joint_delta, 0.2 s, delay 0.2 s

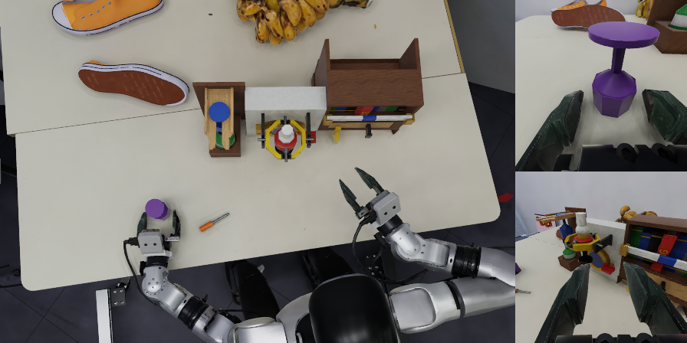R joints -2 -93 23 -59 67 -14 -38, 263 -105 205, 91 41 -9, 41 -91 0, 38. L joints -7 21 44 18 -5 4 -53, 299 326 20, 95 -16 -25, -16 -99 2, 68. Camera 140 118 1106, 19 -4 -98, -21 -98 0

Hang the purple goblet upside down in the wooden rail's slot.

R500500500500500500500501 L476500489524512490514501
